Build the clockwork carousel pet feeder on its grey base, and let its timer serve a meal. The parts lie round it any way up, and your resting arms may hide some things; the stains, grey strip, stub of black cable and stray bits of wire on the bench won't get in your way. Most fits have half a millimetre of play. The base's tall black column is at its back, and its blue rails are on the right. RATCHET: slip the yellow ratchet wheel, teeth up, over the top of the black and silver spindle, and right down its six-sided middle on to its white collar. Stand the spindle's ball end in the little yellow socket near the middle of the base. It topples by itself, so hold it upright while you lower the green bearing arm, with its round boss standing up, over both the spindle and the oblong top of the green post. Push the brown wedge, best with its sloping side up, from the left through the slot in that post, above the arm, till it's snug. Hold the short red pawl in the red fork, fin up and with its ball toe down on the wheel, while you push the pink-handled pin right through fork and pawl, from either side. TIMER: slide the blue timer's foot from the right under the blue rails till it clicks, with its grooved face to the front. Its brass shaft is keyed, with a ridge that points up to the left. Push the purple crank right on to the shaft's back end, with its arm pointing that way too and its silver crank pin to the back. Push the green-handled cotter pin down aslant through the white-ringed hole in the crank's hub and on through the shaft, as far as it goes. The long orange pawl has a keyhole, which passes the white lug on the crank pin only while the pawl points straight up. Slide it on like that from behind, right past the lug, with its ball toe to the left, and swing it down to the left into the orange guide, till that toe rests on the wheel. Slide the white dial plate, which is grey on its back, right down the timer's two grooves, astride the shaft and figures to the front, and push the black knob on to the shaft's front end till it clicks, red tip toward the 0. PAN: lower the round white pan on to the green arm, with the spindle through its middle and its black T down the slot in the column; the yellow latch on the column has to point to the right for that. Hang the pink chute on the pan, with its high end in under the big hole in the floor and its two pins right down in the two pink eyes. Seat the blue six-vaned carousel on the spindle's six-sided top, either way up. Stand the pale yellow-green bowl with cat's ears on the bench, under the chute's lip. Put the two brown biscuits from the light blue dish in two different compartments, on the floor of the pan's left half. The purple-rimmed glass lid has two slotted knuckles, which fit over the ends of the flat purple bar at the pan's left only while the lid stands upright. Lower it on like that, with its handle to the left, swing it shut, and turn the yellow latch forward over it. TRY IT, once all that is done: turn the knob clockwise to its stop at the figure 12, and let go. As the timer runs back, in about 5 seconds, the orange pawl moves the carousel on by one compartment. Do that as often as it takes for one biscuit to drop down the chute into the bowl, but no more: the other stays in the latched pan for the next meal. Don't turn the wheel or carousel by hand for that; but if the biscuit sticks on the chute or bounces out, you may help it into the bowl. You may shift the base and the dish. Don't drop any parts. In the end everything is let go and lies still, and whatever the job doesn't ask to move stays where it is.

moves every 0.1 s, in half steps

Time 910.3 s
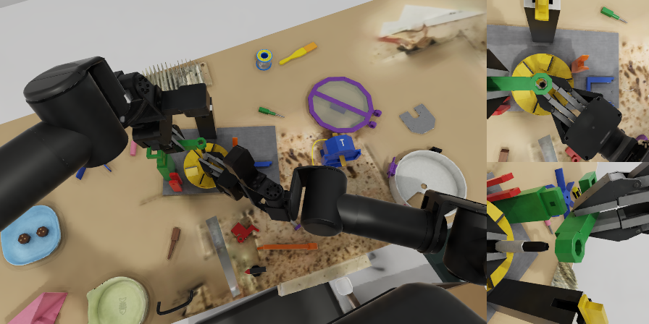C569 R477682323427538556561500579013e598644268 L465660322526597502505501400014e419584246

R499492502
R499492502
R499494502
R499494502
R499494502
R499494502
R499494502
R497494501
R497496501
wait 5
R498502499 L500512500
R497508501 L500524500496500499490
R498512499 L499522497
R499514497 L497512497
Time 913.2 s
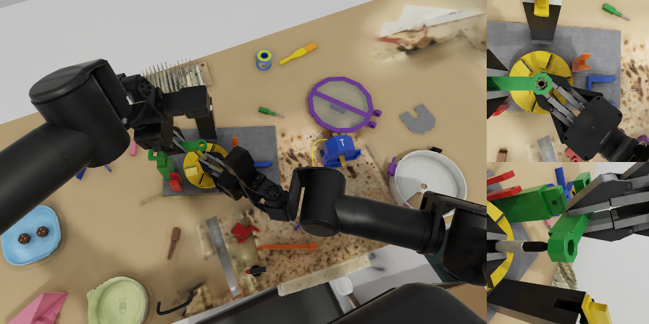C569 R476683323427537557561500579013e598644268 L465663322527596501505499400014e420585246

hold
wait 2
L500502500
L500504500498502499490
L500510500
L499516502
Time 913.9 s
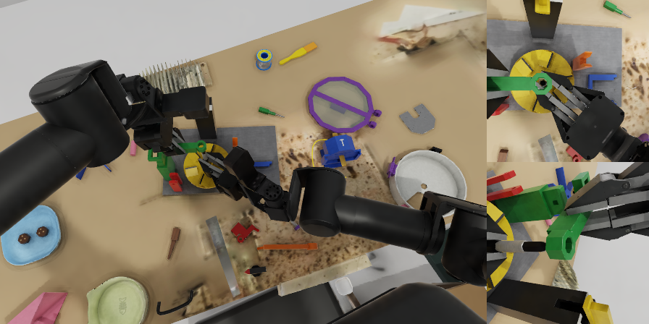C569 R476683323427538557561500579013e598644267 L465664322527596500505498400014e420586246

L502520501
L502522501
L504522501
L501520503
L501516503
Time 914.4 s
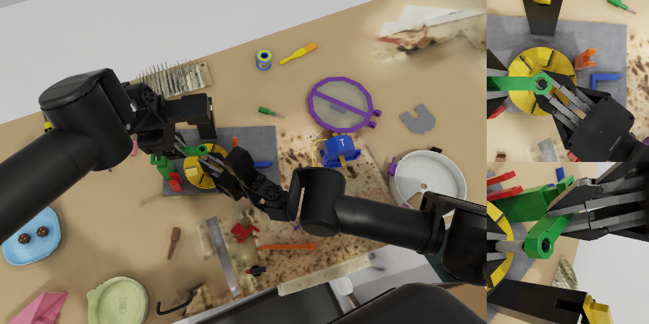C569 R476683323427538557561500579013e598644267 L465669322527596499505498400014e421588247

L501514503
L502508501
hold
hold
hold
L499508502
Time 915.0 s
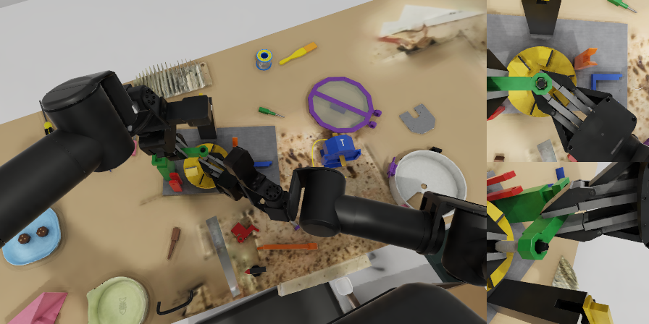C569 R476683323427538557561500579013e598644267 L465671322527596500504498400014e421589247

L499516502502498501490
L500518500
L500514500
L500506500
hold
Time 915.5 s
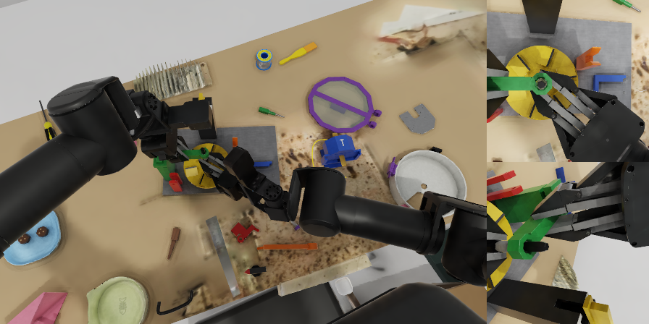C569 R476683323427538557561500579013e598644267 L465674322527596501505499400014e421591247

hold
hold
R500500500499500502514
R500500500499500502514
R501500503500500500512
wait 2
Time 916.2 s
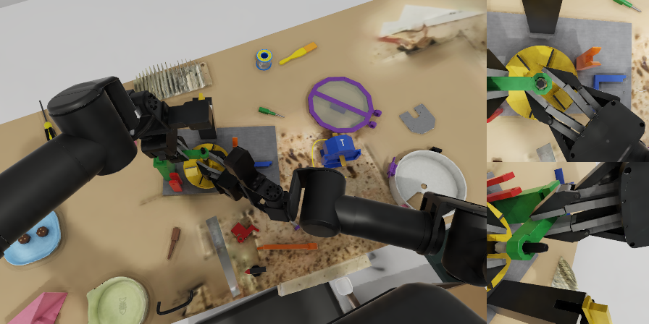C569 R476683323426537556561501579026e599644267 L465674322527596501505499400014e421591247

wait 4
R516494490
R530488478
R544482466 L500504500
R551478457 L500510500502500501490
R551478457 L500512500
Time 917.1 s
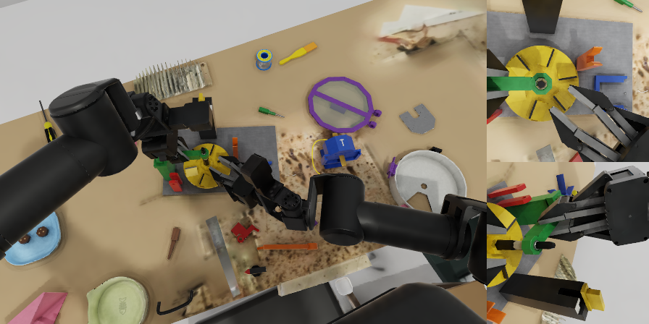C569 R485678316426537557561500579027e608641265 L465675322527596501505500400014e421591247

R549480459 L500512500
R529488475e529492480 L500506500
R509498492e507502483
hold
hold
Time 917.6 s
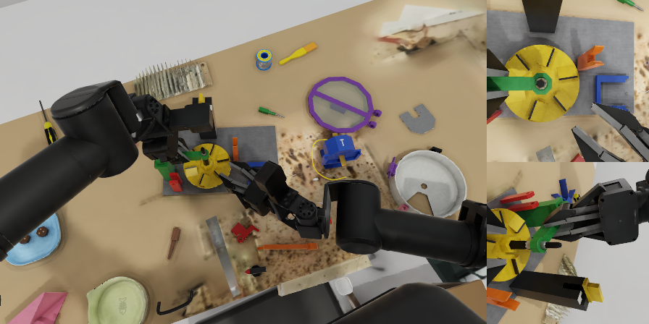C569 R490676313426537556561500579027e614639262 L465676322527596501505500400014e421592247

R499500496
R499500496
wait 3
L500502500502500501525
L500502500502500501525
L501498498500500500520
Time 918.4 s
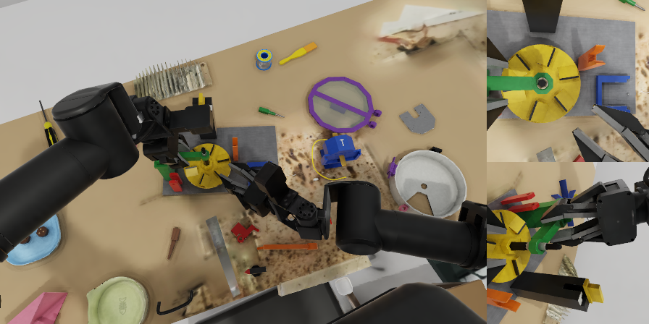C569 R490676312426537556561501579027e614639262 L465677322526596502505501400034e421592247

L500496500500500500506
L499496502
L499496502
L499496502
L499496502
L499496502
L502496501
L497478501
L492460500
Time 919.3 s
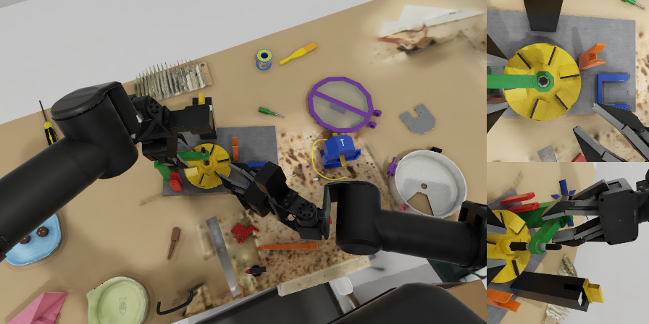C569 R490676312426537556561501579027e614639262 L464675321526597501505500400038e421591247

L486442504
L484432503
R533500502 L490456497504522501500
R566500504 L496482492507544504500
R577506507 L496504474506554506500
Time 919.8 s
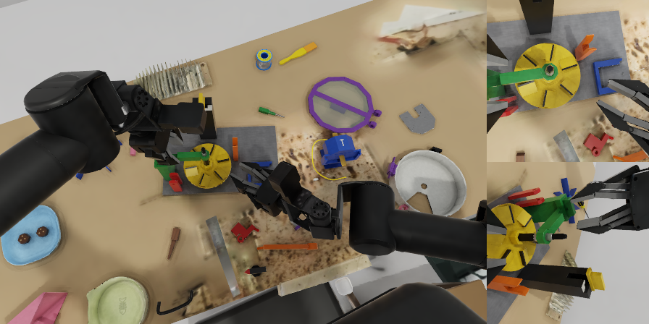C569 R498676313426537556561501579027e620636261 L463666319524597499483503402038e418586244

R570504503 L492506464508560509500
R541502502 L491512449508562509500
R514502502 L494514439508562507500e481506475
Re500504492 L492520431506560506500e477510472
Re500504492 L498526426506560506500
